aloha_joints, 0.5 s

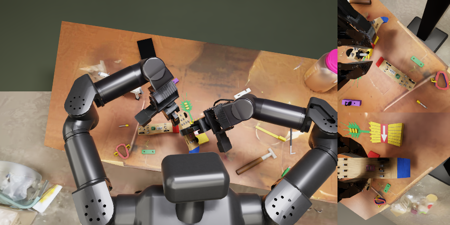R joints -87 -50 104 -115 51 -38 27, 332 -31 142, 4 52 -85, -50 75 43, 46. L joints -89 24 -91 -83 -37 -79 -48, 361 28 192, -11 -16 -98, 77 61 -18, 30. Camera 13 58 1315, 32 -1 -95, -1 -100 1
[-1.560, 0.418, -1.580, -1.456, -0.638, -1.385, -0.840, 0.29, -1.515, -0.874, 1.819, -1.999, 0.895, -0.657, 0.466, 0.45]

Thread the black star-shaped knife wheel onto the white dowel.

[-1.670, 0.435, -1.617, -1.456, -0.508, -1.408, -0.870, 0.35, -1.515, -0.874, 1.819, -1.999, 0.895, -0.657, 0.466, 0.00]
